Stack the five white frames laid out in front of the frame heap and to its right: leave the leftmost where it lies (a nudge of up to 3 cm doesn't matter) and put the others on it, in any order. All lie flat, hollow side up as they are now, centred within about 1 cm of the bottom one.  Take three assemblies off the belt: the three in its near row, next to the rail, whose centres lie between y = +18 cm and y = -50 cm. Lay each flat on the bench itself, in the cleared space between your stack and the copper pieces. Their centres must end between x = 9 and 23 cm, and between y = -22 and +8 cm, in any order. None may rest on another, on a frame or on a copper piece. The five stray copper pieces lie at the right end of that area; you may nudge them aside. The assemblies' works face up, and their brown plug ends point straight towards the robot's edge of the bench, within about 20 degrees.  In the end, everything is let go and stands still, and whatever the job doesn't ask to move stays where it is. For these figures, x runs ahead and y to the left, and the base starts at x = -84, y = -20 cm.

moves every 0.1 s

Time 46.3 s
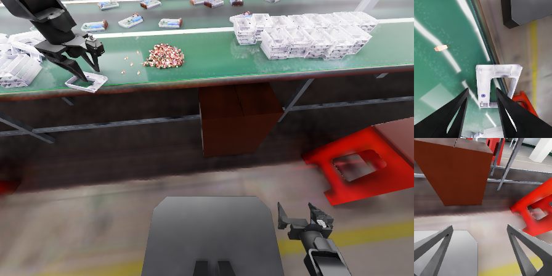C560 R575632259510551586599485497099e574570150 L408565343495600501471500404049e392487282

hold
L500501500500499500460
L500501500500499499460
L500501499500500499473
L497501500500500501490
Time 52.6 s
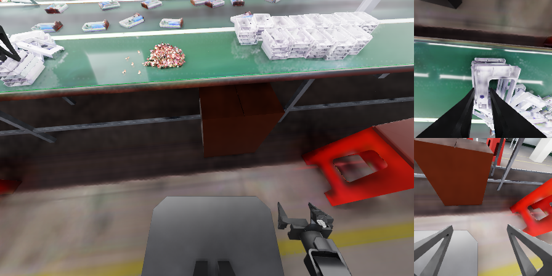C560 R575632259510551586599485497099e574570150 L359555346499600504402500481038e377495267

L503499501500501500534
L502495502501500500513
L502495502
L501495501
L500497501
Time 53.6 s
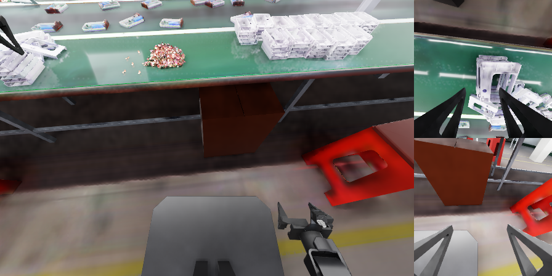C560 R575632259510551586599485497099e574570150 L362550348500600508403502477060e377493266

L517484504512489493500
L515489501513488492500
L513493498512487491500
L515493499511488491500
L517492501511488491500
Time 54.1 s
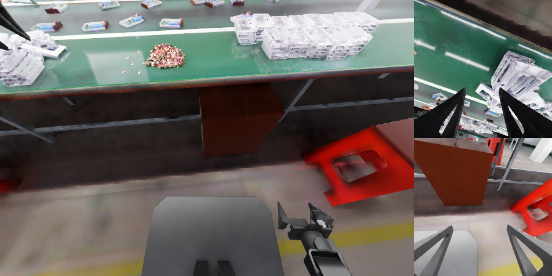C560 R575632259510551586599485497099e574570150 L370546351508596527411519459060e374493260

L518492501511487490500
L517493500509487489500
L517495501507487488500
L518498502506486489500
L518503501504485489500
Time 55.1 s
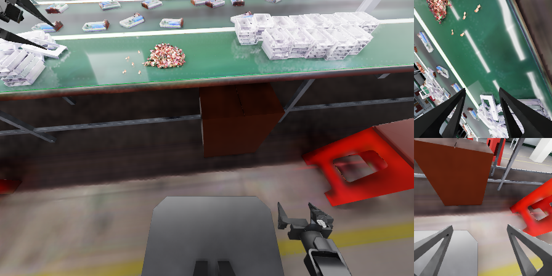C560 R575632259510551586599485497099e574570150 L392544354521586546460550423060e373498260

L519511508490486493500
L515512508489485494500
L513513508488485495500
L513513507487485496500
L512514507487485497500
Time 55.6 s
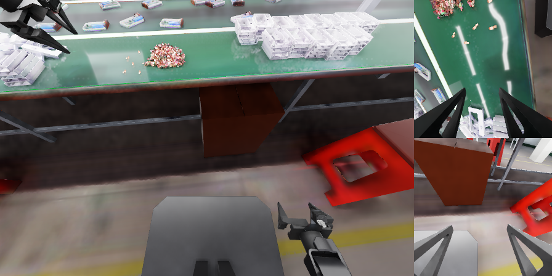C560 R575632259510551586599485497099e574570150 L402548356518593533482536408060e378502272

L510514508487484498500e521491526
L504516507485483500500e527473525
L488513503489488506500
L491506504493490505500
L499507502492489501500
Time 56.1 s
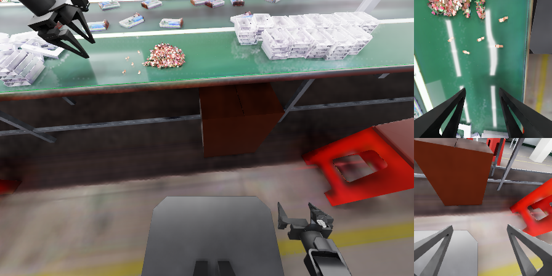C560 R575632259510551586599485497099e574570150 L410554358518597516503515401060e389495283

L497508503491491506500
L497505503495494503500e518486512
L493504503496494504500
L495502501495493503500
L497504503495494504500
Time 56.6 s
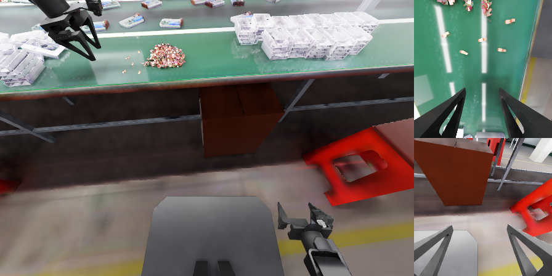C560 R575632259510551586599485497099e574570150 L412557358514599506512504401060e398489289

L499504503495494504500e512501510
L498503503495493504500e509504509
L497505502497495502500
L495509500498497502500
L493509499
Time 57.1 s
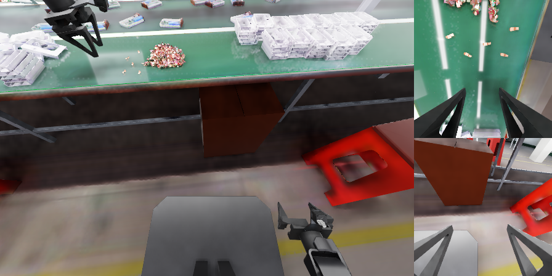C560 R575632259510551586599485497099e574570150 L414555360511599503517501402060e402488292

L494508498
L494508498
L494508498
L495506499
L496502500
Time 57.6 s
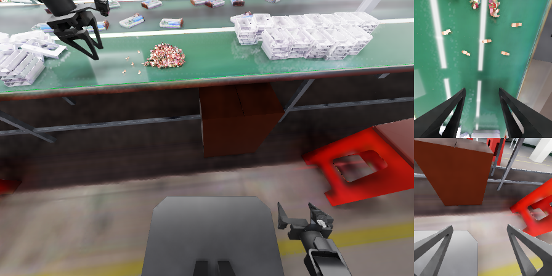C560 R575632259510551586599485497099e574570150 L413557359510599502518500402060e402489293

L497500500
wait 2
B505502500
B510504500
B514506501
B517508501
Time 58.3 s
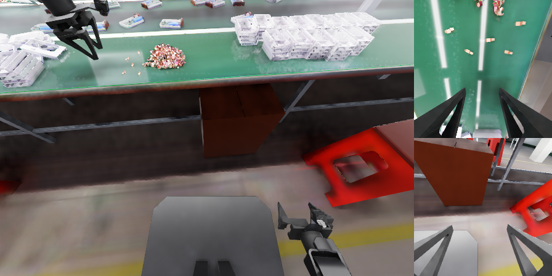C560 R575632259510551586599485497099e574570151 L412557360510600502519500402060e402489293

B518510500
B518511500
B518511500
B518511500
B518511500
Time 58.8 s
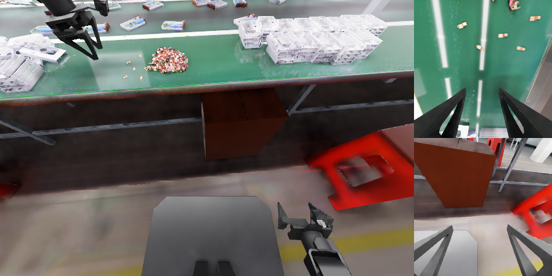C560 R576631259511551586599485496099e575569150 L414556361510600502518500402060e403489294

B518511500
B518511501
B518511501
B518511500
B518511500
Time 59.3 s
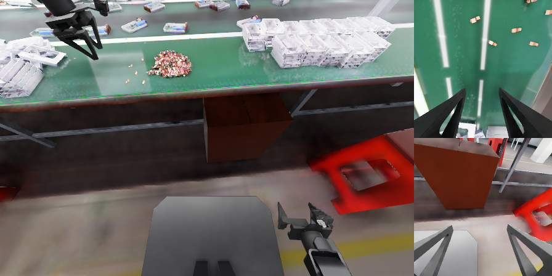C561 R580632255511551586599485497099e579571146 L418557356510600502518500402060e407490289

B518511500
B518511500
B518511500
B518511500
B518511501
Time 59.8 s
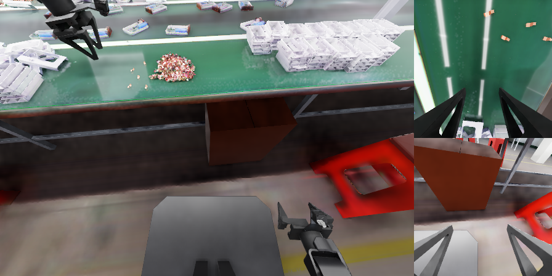C560 R580627259510551586599485497099e579565150 L417552359510600502519500402060e407484293

B518510501
B518510500
B518510500
B518511500
B518511500
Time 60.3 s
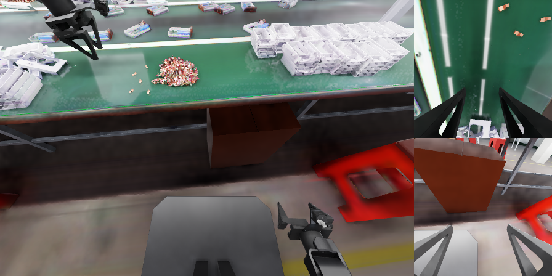C560 R576631257513551585599485494099e572569148 L416556363510600502516500401060e404489296

B518511500
B518511500
B518511501
B518511501
B518511500
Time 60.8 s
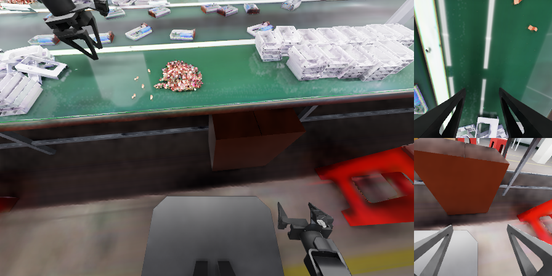C560 R578630259510551586599485497099e577568150 L415555360510600502518500402060e405487293

B518511500
B518511500
B518511500
B518511500
B518511501
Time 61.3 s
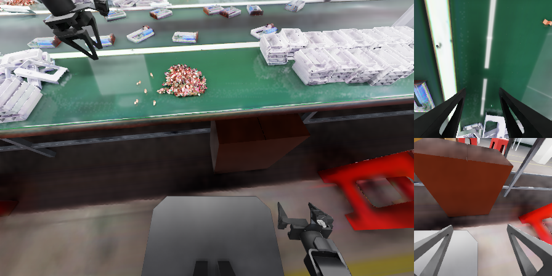C560 R581631258510551586599485497099e580569149 L418556358510600502519500402060e408488291

B519511501
B519511500
B519511500
B518511500
B518511501
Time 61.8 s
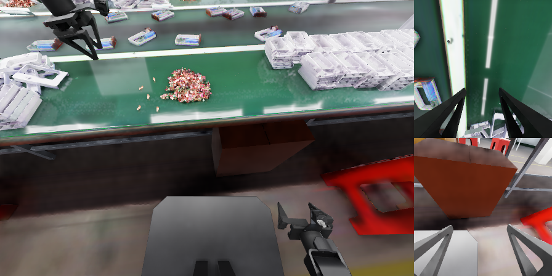C560 R577631260510551586599485498099e577569151 L414556359510600502519500402060e404489292

B518510501
B518510500
B518510500
B518511500
B518511500
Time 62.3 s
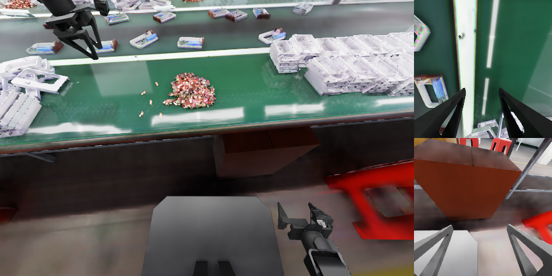C560 R577631258510551586599485498099e577569149 L414556358510600502519500402060e404488291

B518511501
B518511501
B518511500
B518511500
B518511500
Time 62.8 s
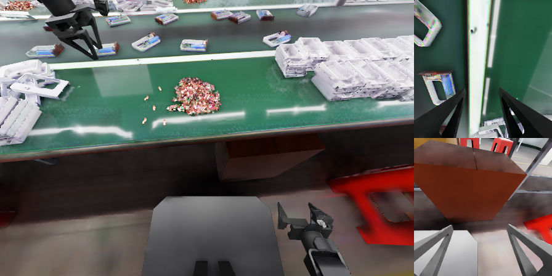C560 R578631256510551586599485498099e578569148 L414556356510600502519500402060e404488289

B518511500
B518511501
B518511501
B518511500
B518511500
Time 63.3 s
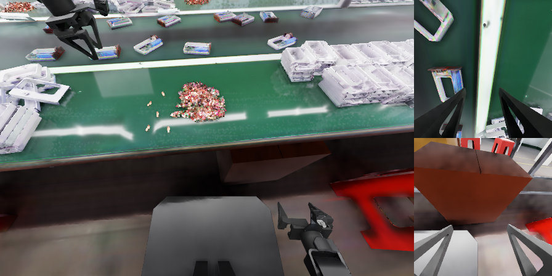C560 R577631257511551586599485497099e576569149 L415556359510600502518500402060e404489292

B518511500
B518511500
B518511501
B518510501
B518510500
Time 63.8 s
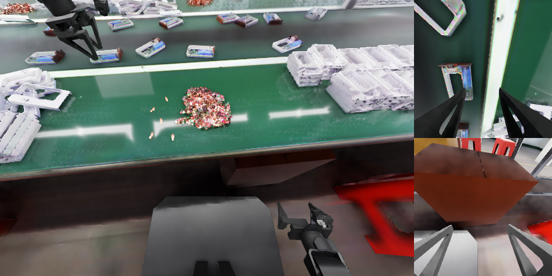C560 R578627257511551586599485497099e577565148 L416552358510600502518500402060e405484291

B518510500
B518511500
B518511500
B518511501
B519511500
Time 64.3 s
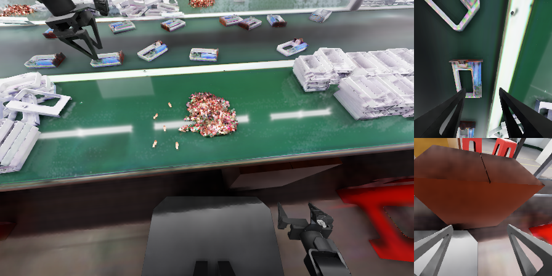C560 R574630255512551585599485495099e571568147 L414555360510600502516500401060e402488293

B519511500
B519511501
B514509501
B509506500
B505503500
